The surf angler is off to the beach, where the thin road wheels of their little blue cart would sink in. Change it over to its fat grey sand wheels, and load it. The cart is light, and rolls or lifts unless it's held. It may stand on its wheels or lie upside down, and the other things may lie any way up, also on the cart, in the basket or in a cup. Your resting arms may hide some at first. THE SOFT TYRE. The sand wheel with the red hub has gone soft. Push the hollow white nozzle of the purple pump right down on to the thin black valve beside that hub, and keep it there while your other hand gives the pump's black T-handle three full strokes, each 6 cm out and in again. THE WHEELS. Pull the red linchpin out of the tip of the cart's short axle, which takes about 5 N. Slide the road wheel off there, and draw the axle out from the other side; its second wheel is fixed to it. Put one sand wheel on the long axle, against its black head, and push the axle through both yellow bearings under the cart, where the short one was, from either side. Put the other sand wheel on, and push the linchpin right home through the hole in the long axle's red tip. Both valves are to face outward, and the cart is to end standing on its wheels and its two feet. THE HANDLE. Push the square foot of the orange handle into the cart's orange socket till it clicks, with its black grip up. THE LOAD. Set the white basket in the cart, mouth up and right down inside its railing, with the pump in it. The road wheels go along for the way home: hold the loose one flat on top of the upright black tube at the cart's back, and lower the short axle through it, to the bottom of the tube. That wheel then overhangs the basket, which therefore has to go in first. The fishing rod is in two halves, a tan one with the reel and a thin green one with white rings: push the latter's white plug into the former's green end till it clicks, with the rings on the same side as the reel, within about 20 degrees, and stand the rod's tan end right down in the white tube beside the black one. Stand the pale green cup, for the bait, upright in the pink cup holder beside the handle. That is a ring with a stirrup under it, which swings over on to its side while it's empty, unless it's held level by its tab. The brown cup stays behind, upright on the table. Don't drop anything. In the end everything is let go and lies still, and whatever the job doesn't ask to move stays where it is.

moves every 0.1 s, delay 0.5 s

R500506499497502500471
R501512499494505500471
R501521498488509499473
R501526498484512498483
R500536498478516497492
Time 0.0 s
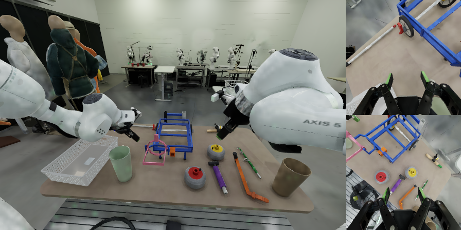C528 R557584362490589544574477563083e613525224 L446622400519586547580514442083e395510281

R500542499476519497500
R501547500477522497500
R501546501480524496500
R501543497483521496500
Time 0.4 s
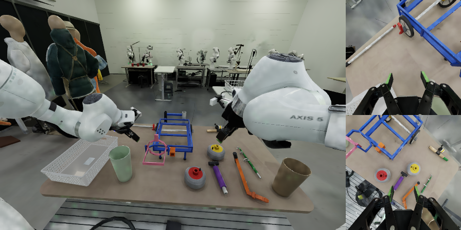C528 R558592360494594533580485558058e609522230 L446622400519586547580514442083e395510281

R499538497485518497500
R500531496489513498500
R500527496491509499500
R499519496495506500500
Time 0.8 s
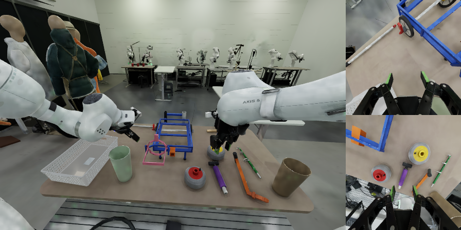C528 R559611359503600500594497533054e600513251 L446622400519586547580514442083e395510281

R500514498497504500500
R500506499
R499502500
hold
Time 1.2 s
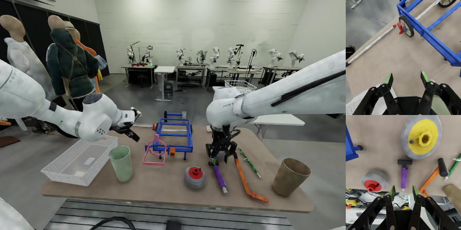C528 R560627357505597478599497511054e595510270 L446622400519586547580514442083e395510281

hold
hold
hold
R501507498
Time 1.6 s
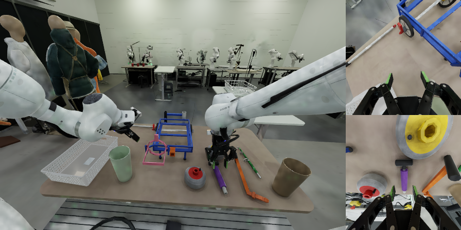C528 R560632356504596474600497506054e594510275 L446622400519586547580514442083e395510281

R502513497500500501500
R503520496
R502520496500501502500
R501518496
R501517497
R500513498
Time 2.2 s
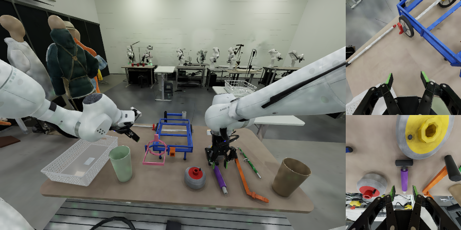C528 R560633356504596474600497506054e594510275 L446622400519586547580514442083e395510281

R500510498
R499504499501499500460
R499502500501499500460
R500500500500500500460
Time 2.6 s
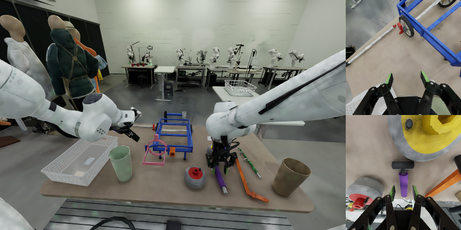C528 R561641354502596474600499505054e593511278 L446622400519586547580514442083e395510281

R501500500500500500460
R501500500500500500467
R500500500500500500474
R500500500500500500474
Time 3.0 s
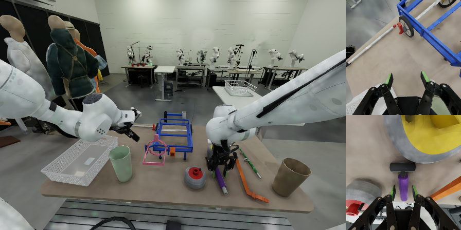C528 R560644353502597474600499505047e593511279 L446622400519586547580514442083e395510281

R500500500500500500474
hold
hold
hold
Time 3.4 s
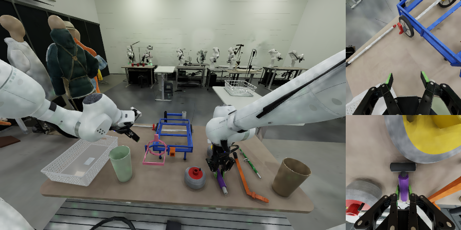C528 R560644353502597474600499505026e593511279 L446622400519586547580514442083e395510281

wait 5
R500492500
R500484500
R500474500501499501490
R499471499501498502490
R496467497504491508490 L506497497498498500461
R492463496507485513490 L511493494497496500461
R491464494512480520490 L523483488494492501463
R491469493514476523490 L528478484492489501474
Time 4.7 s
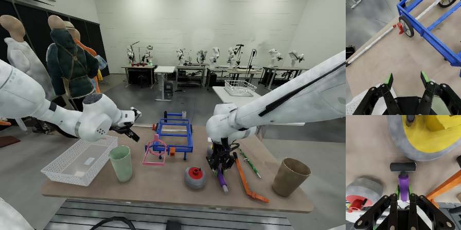C528 R561640354502597475600499506026e594510276 L446622400519586547580514442083e395510281

R492477496516475525490 L537469479490487501483
R491480497517475524490 L540465478490486500493
R489482499518476524490 L542462477490487501500
R489483499518477524490 L542462477491488501500
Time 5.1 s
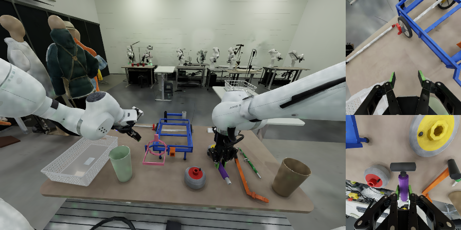C528 R558625353492598483596512523026e598511262 L450620398517588544583511445065e396510279

R488485501519478525490 L543463478491489501500
R487486502519479525490 L545465478491490500500
R484487502518480525490 L546467477492490500500
R482486502518482524490 L547468476492490501500
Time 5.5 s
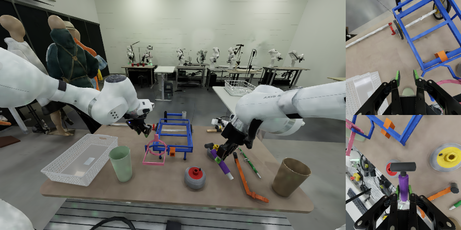C528 R554615352461592497571532562026e609515245 L465607390510593534592505461044e398510274

R479488503518484524490 L549472474492490501500
R477490503517485524490 L550475475492490501500
R476494503514487522490 L552482475493490501500
R478496505511490520490e499492542 L554484473493491501500
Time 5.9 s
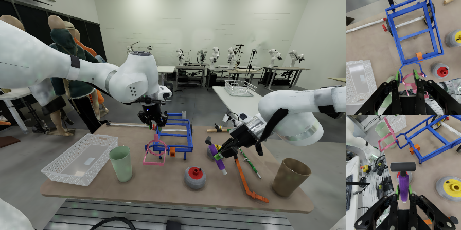C528 R549608352431572502533529590026e623519243 L484591380505597523597501476044e401510277

R483499503508493514490e492492532 L552488474494492501500
R489501503505496509490 L548489476494492501500
R495499502503498504490 L540490481495493501500
R499498502 L533489484496495500500
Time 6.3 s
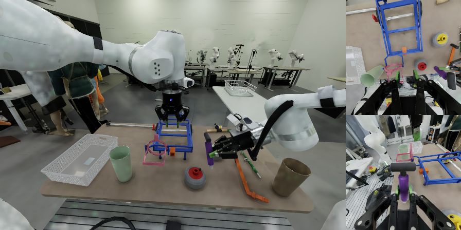C528 R540603352410544498503511599026e633520253 L505580368502599513600499491044e408511287

R501499501 L521490491498497500500
L513491493499498501500
L506496497
L503499499
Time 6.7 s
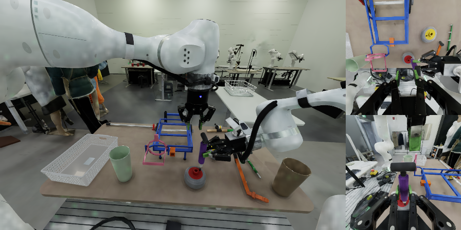C528 R533604353404527492492500600026e632517265 L526576357500600503600499504044e418516301

hold
hold
hold
R500500500499500500490
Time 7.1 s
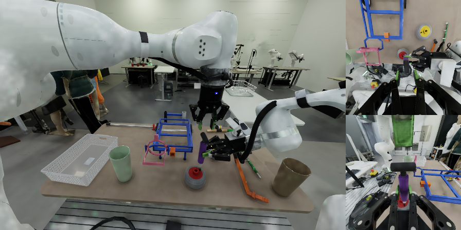C528 R533603353404527492492499600026e632517266 L534572353500600500600500508044e424520307

R501500500
R501503501
R501506500
R500508500
R499507500
R499505500
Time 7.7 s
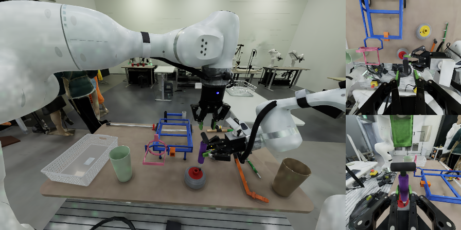C528 R533603353404527492492500600026e632517266 L535572353500600500600500508044e425520307

R500505500
R500506500
R499506500
R498506500
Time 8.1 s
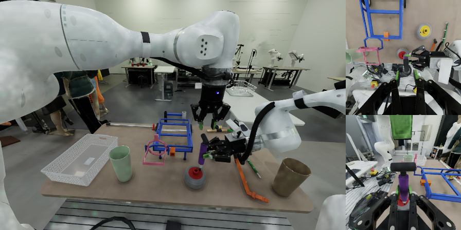C528 R534606353404527492492500600026e630516268 L535572353500600500600500508044e425520307

R499506501
R500505501
R499505501
R499505500
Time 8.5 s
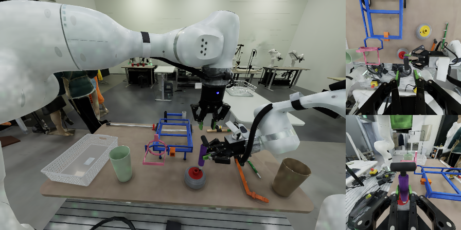C528 R534608353404527492492500600026e629516269 L535572353500600500600500508044e425520307

R499504500
R500502500
R500502500
R500502500
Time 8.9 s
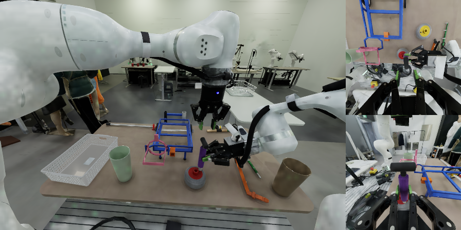C528 R534610353404527492492500600026e628515271 L535572353500600500600500508044e425520307

R499502500
R499502500
R500502499
R500502499
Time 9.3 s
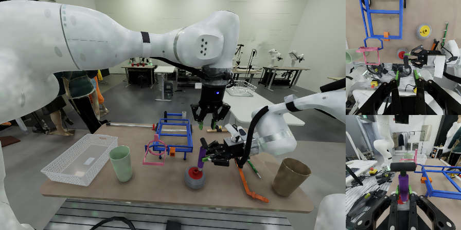C528 R534611353404526492492500600026e627515272 L535572353500600500600500508044e425520307

R500502499
L500507500
R500502500 L500513500
L501519500
L501520500500499499500
L500520499
L500519500
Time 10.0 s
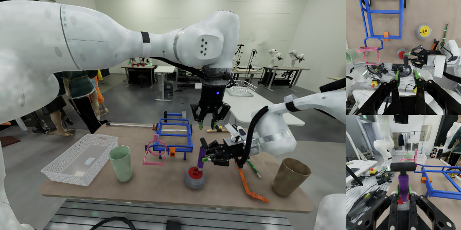C528 R534611353404526492492500600026e627515272 L535573353499600500600501508044e425520307

L501519500
L501519500500499499500
L501518500
L500515500
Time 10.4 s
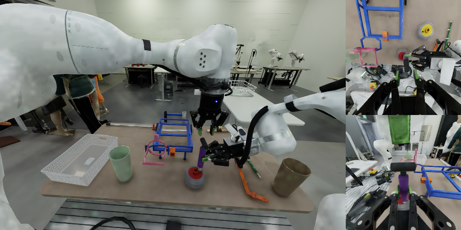C528 R534611353404526492492500600026e627515273 L535580353499600500600501509044e424520307

L501511500
L501509500500499500500
L501504500500499500460
L501501501501500500460
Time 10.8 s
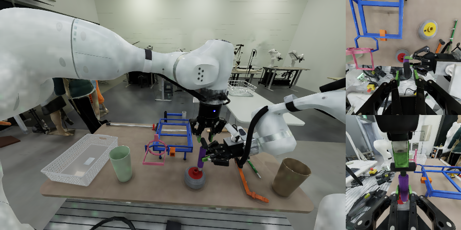C528 R534611353404526492492500600026e627515273 L535589353500600500600500510044e424519306

L502500501501500499460
L501500500500500499469
L500500500500500500479
L500500500499500500480
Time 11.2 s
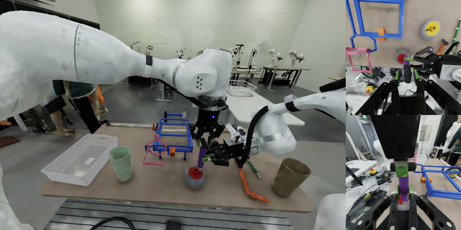C528 R534611353404526492492500600026e627515273 L534593353500600500599500510042e423519306

L500500500500500500480
L500500500500500500480
hold
hold
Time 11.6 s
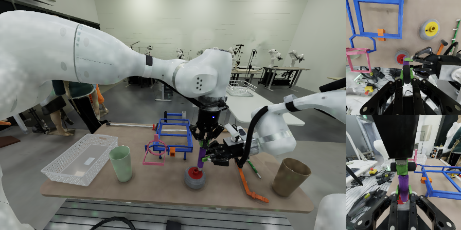C528 R534611353404526492492500600026e627515273 L535593353500600501599500510020e423519306

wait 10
L500491500
L500481500
L500468500
L500462500
L500468500
L501477500
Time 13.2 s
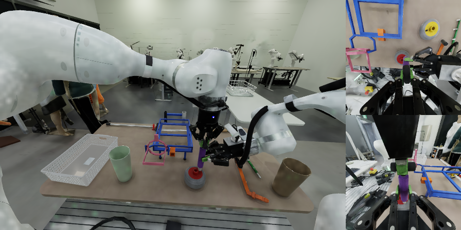C528 R534611353404526492492500600026e627515273 L535593353500600501599500510020e423519306

L501490500
L501497500
R501502500 L501508500
L501517500
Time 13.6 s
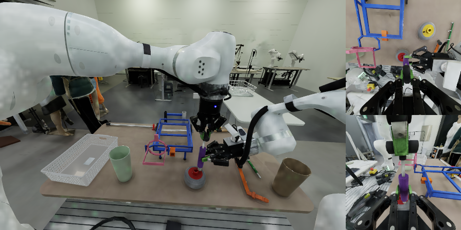C528 R533611353404526492491500600026e627515273 L535581353500600502599500511020e424519305

L501531500
L501537500
L501531500
L500523500
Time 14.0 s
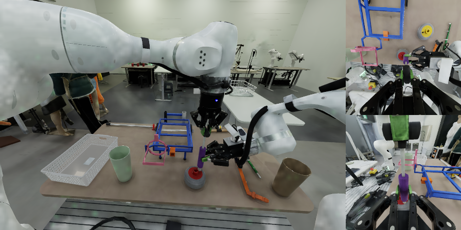C528 R533611353404526492491500600026e627515273 L534578353500600501599500511020e424519305

L500511500
L500504500
L500492500
L500482499
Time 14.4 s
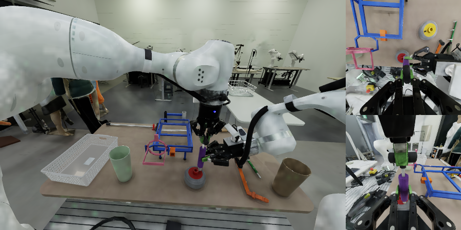C528 R534611353404526492492500600026e627515273 L535589353500600502599500510020e424519306

L500468499
L500461500
L501467500
L501476500
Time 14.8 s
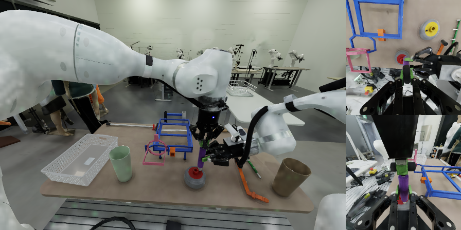C528 R534611353404526492492500600026e627515273 L535593353500600502599500510020e423519306

L502490500
L502497500
R501502501 L502507500
L501517500
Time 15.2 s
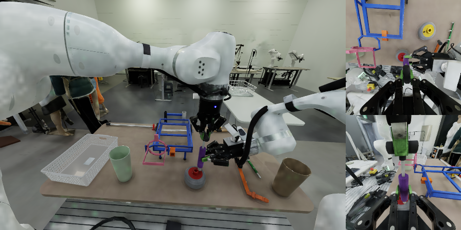C528 R533611353404526492491500600026e627515273 L534582353500600502599500511020e424519305

L501531500
L501538500
L501532500
L501523500
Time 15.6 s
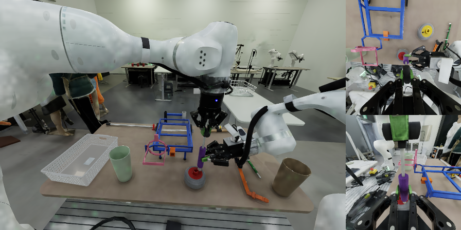C528 R533611353404526492492500600026e627515273 L534578353500600501599500511020e424519305

L500510500
L500504500
L500492499
L500482499
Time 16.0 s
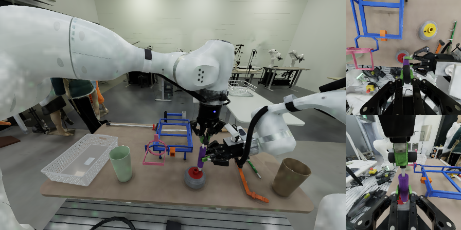C528 R534611354404526492492500600026e627515273 L535589353500600502599500510020e424519305

L500468499
L501461499
L501467499
L501476500
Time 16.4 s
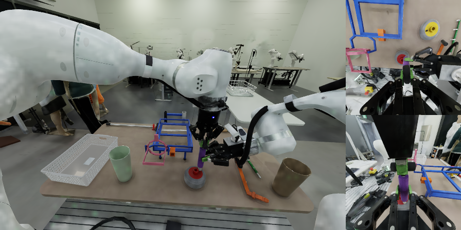C528 R534611354404526492492500600026e627515273 L535593353500600502599500510020e424519305

L502490500
L502497500
R501502500 L502507500
L502517500
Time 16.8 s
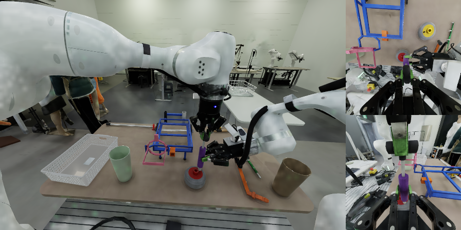C528 R533611353404526492492500600026e627515273 L534582353500600502599500511020e424519305

L502531500
L501539500
L500533499
L500524499
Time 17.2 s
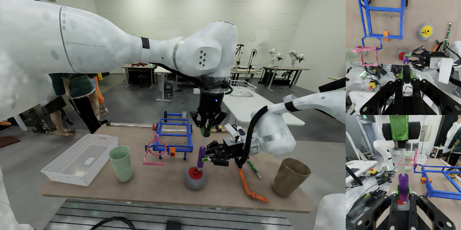C528 R533611353404526492492500600026e627515273 L534578353500600501599500511020e424519305

L500511499
L500504499
L500502499
L500502499
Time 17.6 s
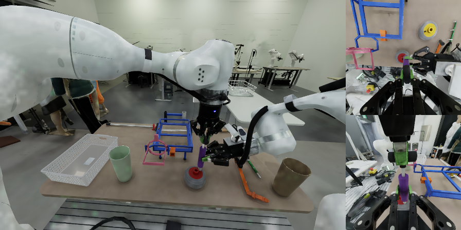C528 R534611354404526492492500600026e627515273 L535589353500600502599500510020e424519305

L500502499
hold
hold
hold
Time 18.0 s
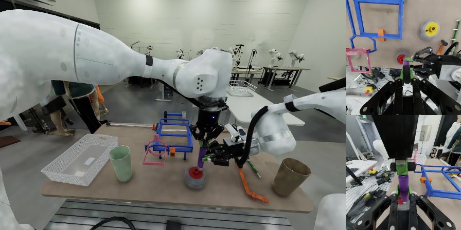C528 R534611354404526492492500600026e627515273 L535593353500600502599500510020e424519305

hold
hold
L500502499499500500522
L500502499499500500522
L500502499500500500522
L501499502501500500514
L501498502500500500505
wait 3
